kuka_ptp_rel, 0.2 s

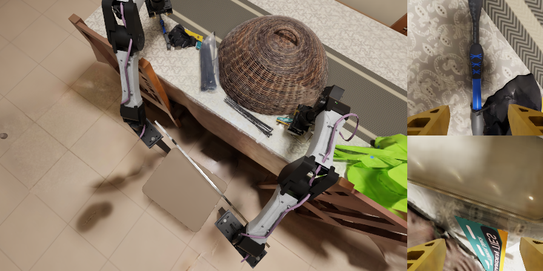R joints 17 147 136 -71 -9 85, 496 -134 32, 8 18 -98, -92 -36 -14, 62. L joints 35 131 119 -62 -9 -27, 402 629 100, 14 30 -94, 90 -44 -1, 49. Camera 35 -62 809, 17 18 -97, 74 -68 0

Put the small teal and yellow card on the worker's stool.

R: PTP_REL {A1 -0.01, A2 0.45, A3 -0.42, A4 0.58, A5 0.00, A6 -0.07}
R: GRIP(63.0)
L: GRIP(49.9)
